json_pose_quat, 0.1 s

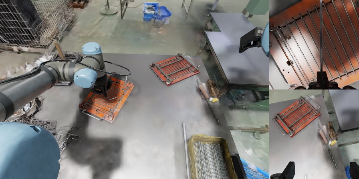R 544 -421 485, 47 -9 -88, -19 -98 0, 88. L 604 153 110, -3 -1 -100, 69 -73 -2, 3. Camera 159 -50 768, 60 4 -80, 6 -100 0
{"right": {"position": [0.544, -0.421, 0.485], "rotation": [0.022, 0.965, -0.091, 0.245], "gripper": 0.088}, "left": {"position": [0.604, 0.153, 0.110], "rotation": [0.003, -0.929, -0.371, 0.016], "gripper": 0.003}}

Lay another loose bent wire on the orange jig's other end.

{"right": {"position": [0.543, -0.421, 0.485], "rotation": [0.022, 0.965, -0.091, 0.246]}, "left": {"position": [0.671, 0.116, 0.109], "rotation": [0.001, -0.884, -0.467, 0.006], "gripper": 0.000}}
